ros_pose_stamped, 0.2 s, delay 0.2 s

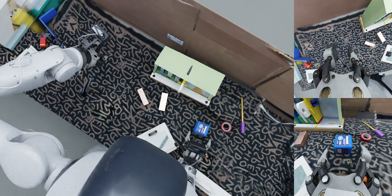R 342 -154 44, 95 16 -27, 16 -99 -1, 83. L 399 347 217, 60 -16 -79, -26 -96 0, 28. Camera 185 14 1272, 14 9 -99, 53 -85 0
right_pose: {position: {x: 0.3422, y: -0.1538, z: 0.0442}, orientation: {x: -0.793, y: -0.062, z: -0.604, w: 0.052}}
right_gripper: {position: 0.0829}
left_pose: {position: {x: 0.3989, y: 0.3466, z: 0.2170}, orientation: {x: 0.936, y: -0.127, z: 0.325, w: 0.042}}
left_gripper: {position: 0.0284}

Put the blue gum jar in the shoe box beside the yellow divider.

right_pose: {position: {x: 0.3573, y: -0.1527, z: 0.0422}, orientation: {x: -0.792, y: -0.061, z: -0.606, w: 0.051}}
right_gripper: {position: 0.0796}
left_pose: {position: {x: 0.3989, y: 0.3466, z: 0.2169}, orientation: {x: 0.936, y: -0.126, z: 0.325, w: 0.042}}
left_gripper: {position: 0.0290}
